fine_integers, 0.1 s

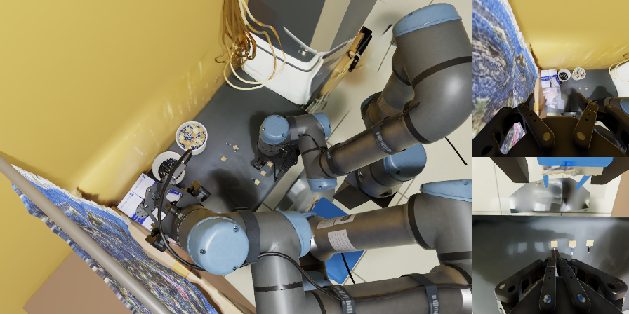R 335 -50 14, 0 0 -100, -3 100 0, 3. L 377 288 470, 50 1 -87, 0 -100 -1, 88. Camera 194 294 1255, 18 -22 -96, -79 -62 0
33478,-5024,1394,-477,31393,22,267,37713,28847,47037,-30293,47,-8054,8759

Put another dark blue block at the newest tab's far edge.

33095,-5058,1385,-480,31401,4,1562,37713,28848,47039,-30292,46,-8054,8760
